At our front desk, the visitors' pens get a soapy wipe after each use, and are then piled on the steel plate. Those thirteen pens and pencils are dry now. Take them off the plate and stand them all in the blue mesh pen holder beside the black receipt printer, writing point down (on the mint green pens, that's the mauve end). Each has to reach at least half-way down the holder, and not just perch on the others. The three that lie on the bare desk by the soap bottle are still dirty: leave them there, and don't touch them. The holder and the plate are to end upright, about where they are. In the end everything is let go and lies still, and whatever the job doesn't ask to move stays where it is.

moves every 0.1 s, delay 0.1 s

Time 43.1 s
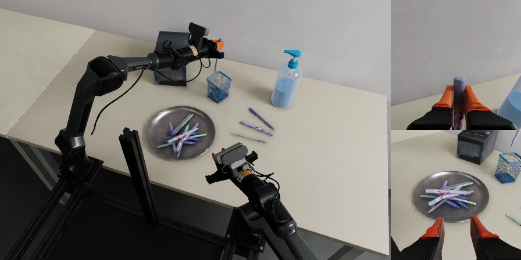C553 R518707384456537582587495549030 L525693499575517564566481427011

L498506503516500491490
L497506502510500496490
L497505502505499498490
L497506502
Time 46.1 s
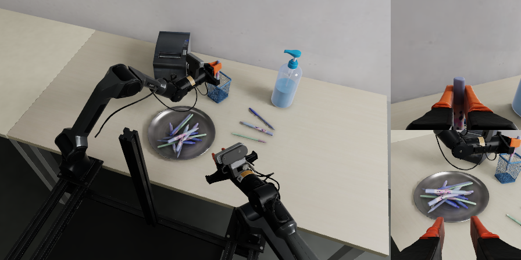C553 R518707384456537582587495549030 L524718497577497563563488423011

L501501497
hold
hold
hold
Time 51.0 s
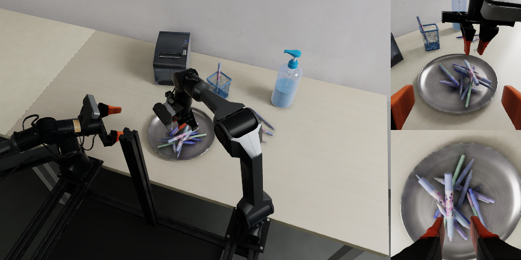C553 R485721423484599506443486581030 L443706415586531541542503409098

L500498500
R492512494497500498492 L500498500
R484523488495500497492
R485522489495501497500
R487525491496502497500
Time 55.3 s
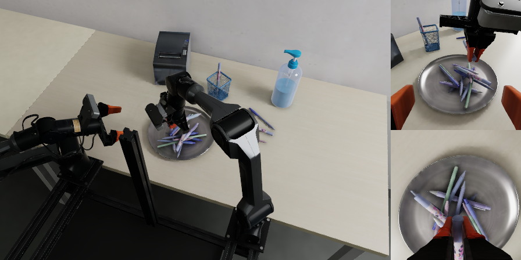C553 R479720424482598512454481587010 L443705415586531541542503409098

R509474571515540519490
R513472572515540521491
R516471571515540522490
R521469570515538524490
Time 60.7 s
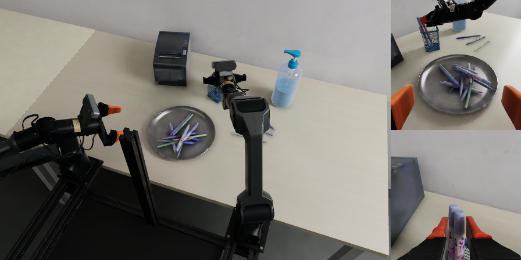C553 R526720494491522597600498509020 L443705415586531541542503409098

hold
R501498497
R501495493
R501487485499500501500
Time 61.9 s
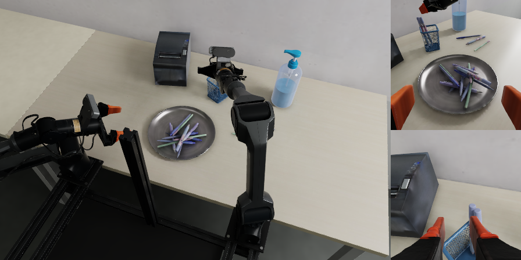C553 R519709485489547587599513506029 L443705415586531541542503409098

R468519457462506515500
R468527447459509514500
R468530441458510512500
R471533437459512509500
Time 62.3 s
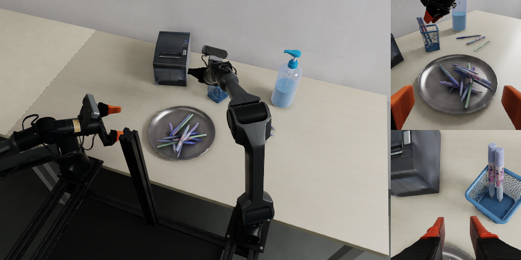C553 R509716471486577562596526491029 L443705415586531541542503409098

R473536434459512506500
R478538433460513503500
R481537434462513500500
R487528447471511499500
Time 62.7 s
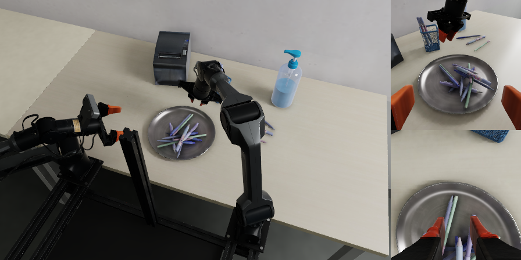C553 R502725453487595530593522470029 L443705415586531541542503409098

R491520460478508499500
R495510477487505500500
R497505486492503500500
R498502492496502500500
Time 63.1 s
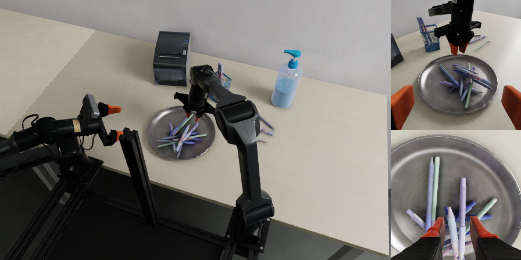C553 R498733439490599506590511458029 L443705415586531541542503409098

R498500494497501500500
R499500495497501500500
R499501495497501500500
R499500496
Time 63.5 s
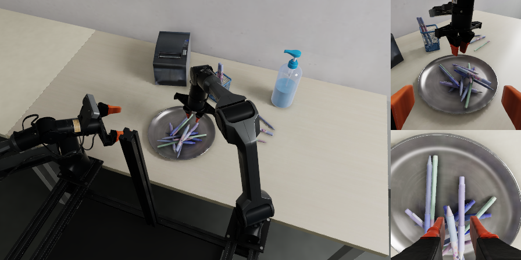C553 R498733439490599505590511457029 L443705415586531541542503409098

R499500498
hold
hold
hold
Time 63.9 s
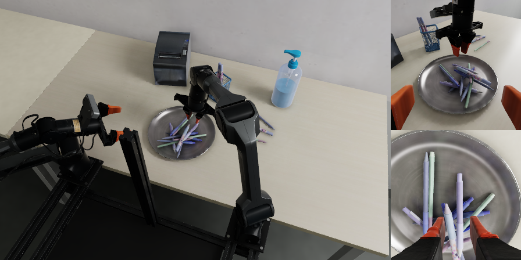C553 R498733438491600503589510456029 L443705415586531541542503409098

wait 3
R503511509499500500493
R506523518497501499493
R505520514
R509524511498500498500
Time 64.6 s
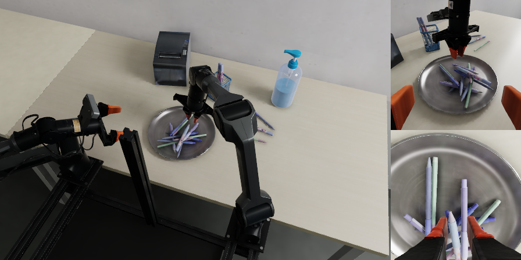C553 R498737441491600501589509455023 L443705415586531541542503409098

R509527510498500498500
R508528509
R506528507
R505522507
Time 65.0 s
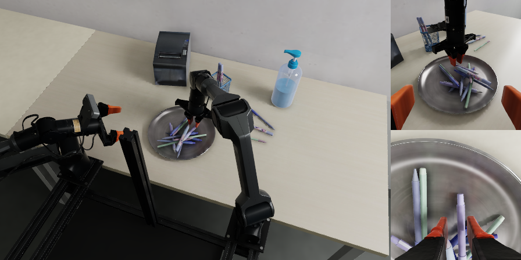C553 R499745442493600497589505454023 L443705415586531541542503409098

R504519504
R505513502
R505508502
R505504502
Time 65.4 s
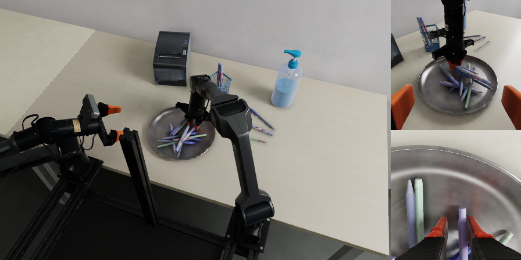C553 R499751443493600498589506454023 L443705415586531541542503409098

R505503501
R505503501501499500477
R505503501501499500477
R504502501501500500491
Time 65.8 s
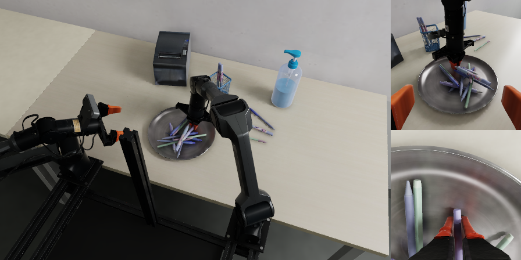C553 R499752443493600498589506455009 L443705415586531541542503409098

R504501500500500500492
R503501500500501500492
R502501499
R501492499
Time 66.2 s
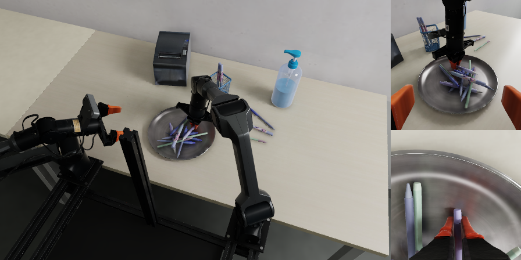C553 R500752444492600499589507455008 L443705415586531541542503409098

R500483499
R501473499501500500492
R500462501503499501492
R500453503506500502492
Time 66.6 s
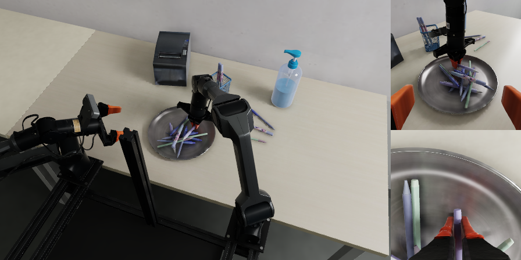C553 R500749443492600498589506455008 L443705415586531541542503409098

R501449503507500502492
R500462502506500502492
R499477502504500501492
R499488502
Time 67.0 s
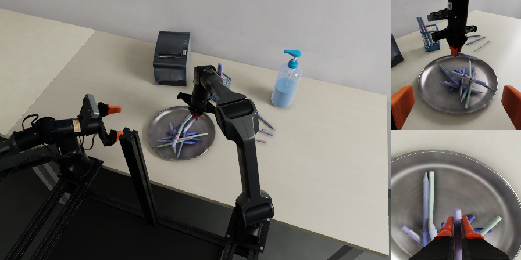C553 R501738444490599504589511455008 L443705415586531541542503409098

R499492501
R499492501
R499493501
R499493501
R499494501
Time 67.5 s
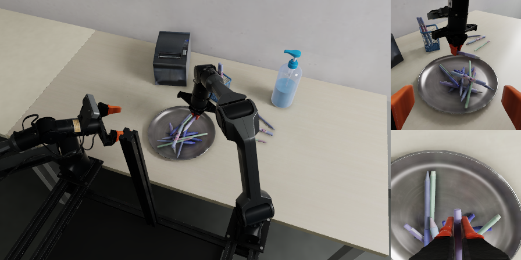C553 R501736444489599505589512455008 L443705415586531541542503409098

R499496501
R499498501
hold
hold
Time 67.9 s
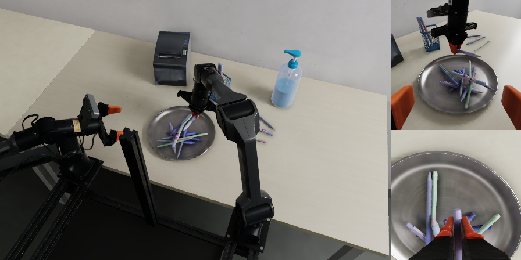C553 R501735444489599506589512455008 L443705415586531541542503409098

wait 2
R499493507503499500492
R499487514506498501492
R500473531514496502492
R502462544520495503492
R507454556527494502492
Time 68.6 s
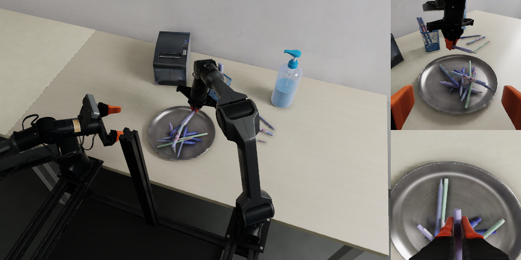C553 R500730449488598513589516459008 L443705415586531541542503409098

R511451564532493502492
R514452567536493500492
R517452568538493498492
R520451568540494496492
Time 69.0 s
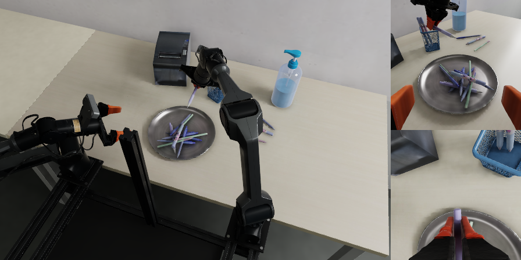C553 R502715469484588544591530473008 L443705415586531541542503409098

R523449567541495494492
R527448563543496492492
R530449559544497490492
R531459549543498487492
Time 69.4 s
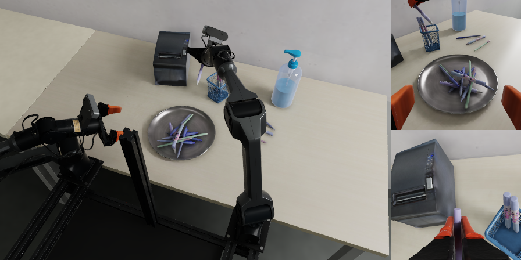C553 R509699490484561578594533493008 L443705415586531541542503409098

R531470540541499486492
R528485528536500486493
R525495519532500487492
R520502510524501490492
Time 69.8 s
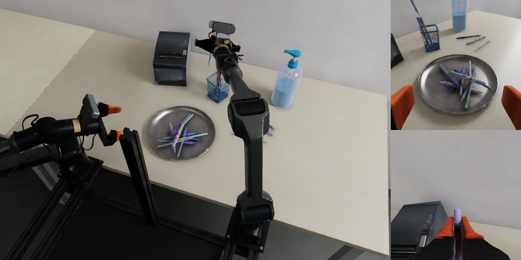C553 R518689503488524596598520507008 L443705415586531541542503409098

R515504504518502494492
R510504501510501496492
R506503501506501497492
R506503501503501499492
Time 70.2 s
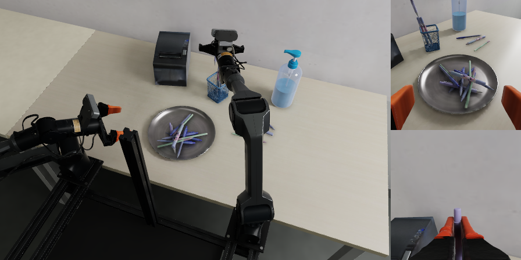C553 R521689505489507599599512510008 L443705415586531541542503409098

R505504501
R505506501
R506506501
R505505501
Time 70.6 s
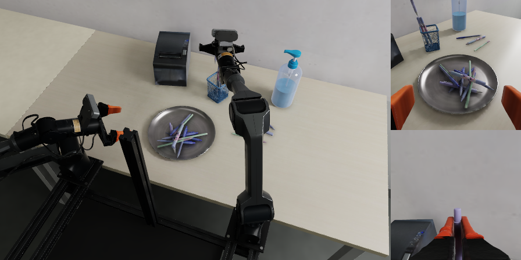C553 R522689505489505599599512510008 L443705415586531541542503409098

R503503500
hold
hold
hold
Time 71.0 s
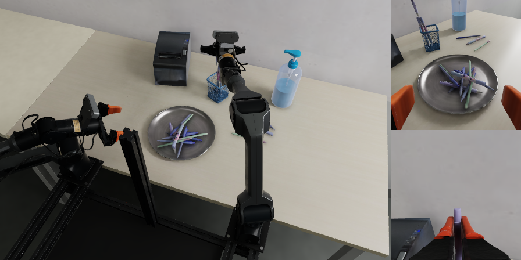C553 R523690505490505599599511509008 L443705415586531541542503409098

hold
R499514496500500500509
R498528491
R497537488
R495539488499499500500
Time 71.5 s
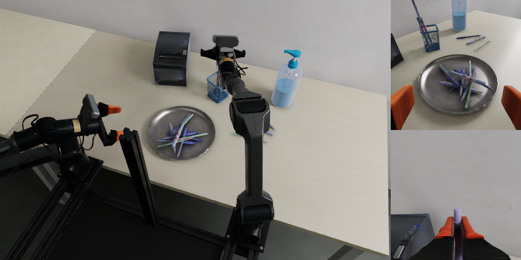C553 R523695503490505599599510509009 L443705415586531541542503409098

R494536489
R493532489
R493527490
R492525491501498501500
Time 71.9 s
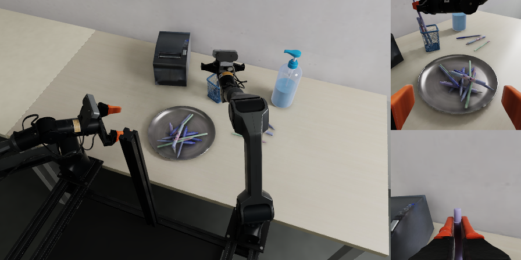C553 R523708499490506599599510509009 L443705415586531541542503409098

R493523492
R493521493
R493519493
R492517493
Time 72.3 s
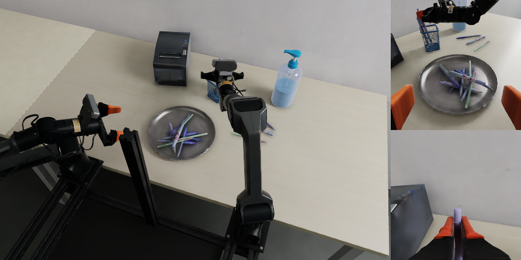C553 R523714497490505599599510509009 L443705415586531541542503409098

R492511495
R493506498
R494502499
R495500499
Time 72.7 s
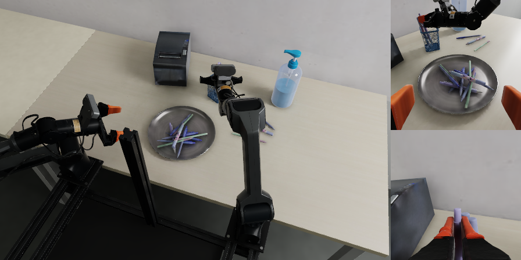C553 R522719495489505599599510510009 L443705415586531541542503409098

R495500499
R495501499
R496501500
R497500500
hold
